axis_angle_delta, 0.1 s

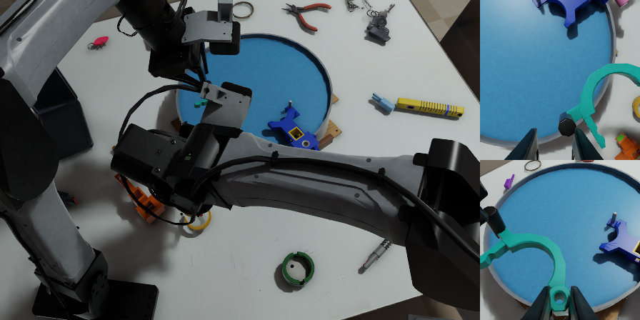R 254 106 173, 82 -4 -57, -15 -98 -14, 14. L 332 156 203, 5 -35 -94, -99 -12 0, 24. Camera -88 -1 737, 46 12 -88, 13 -99 -7

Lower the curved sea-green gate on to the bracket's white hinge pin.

right position: 0.1 0.0 0.5; rotation: 0.48 -0.88 0.06 1.4; gripper: 0.0
left position: -0.8 -0.6 -0.7; rotation: 0.19 0.69 -0.70 1.1; gripper: 2.5
